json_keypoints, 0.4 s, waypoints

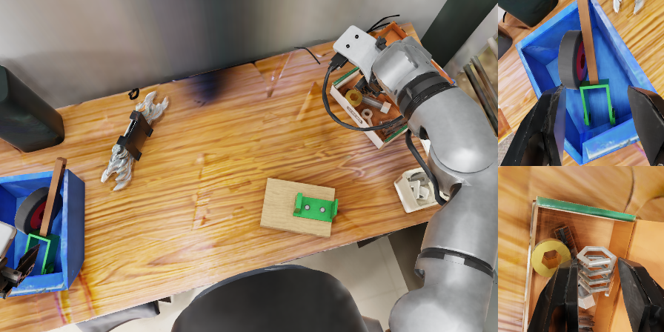R 388 -292 53, 35 -13 -93, 47 -83 29, 29. L 247 305 128, 61 -20 -77, -58 -78 -25, 46. Camera 87 15 698, 30 -8 -95, -27 -96 0
{"right": {"points": [345.9, -277.2, 164.5, 376.1, -271.9, 45.9, 399.3, -312.7, 60.2]}, "left": {"points": [174.6, 329.4, 219.9, 228.2, 279.4, 119.3, 266.4, 330.7, 135.8]}}

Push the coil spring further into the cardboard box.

{"right": {"points": [354.7, -270.9, 164.1, 389.7, -272.3, 47.2, 410.3, -308.5, 62.2]}, "left": {"points": [174.4, 329.4, 219.8, 228.0, 279.5, 119.2, 266.0, 330.5, 135.7]}}
